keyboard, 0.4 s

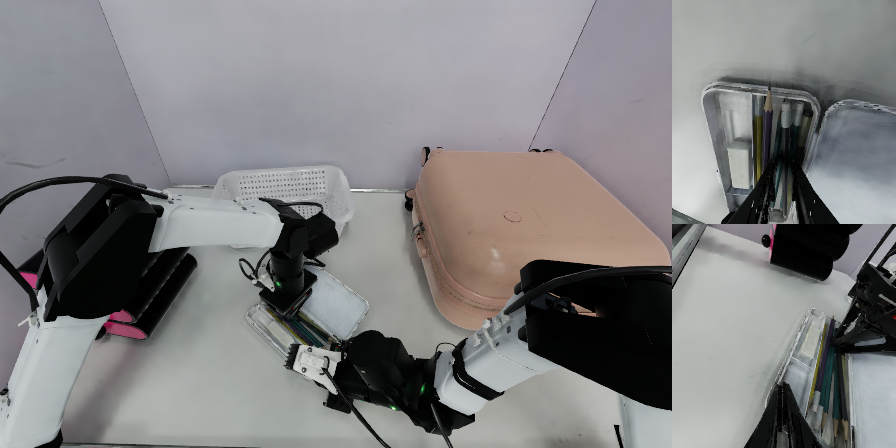R -41 575 259, -79 47 38, 26 -31 92, 0. L -86 578 379, -3 100 -1, 58 2 81, 14. Camera 601, 1 66 75, 100 -2 0

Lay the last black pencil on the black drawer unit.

L> x14
